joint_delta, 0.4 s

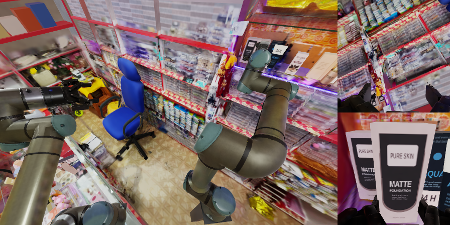R joints 51 -85 82 -153 -88 179, 642 -649 593, 73 -56 -40, -60 -80 1, 61. L joints 93 -114 101 -131 -140 53, 413 253 623, 56 -73 -38, 82 44 36, 87. Camera -75 -50 980, 67 -4 -74, -10 -99 -3

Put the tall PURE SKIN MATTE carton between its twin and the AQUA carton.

R496514504480506493500 L500500500500500500501
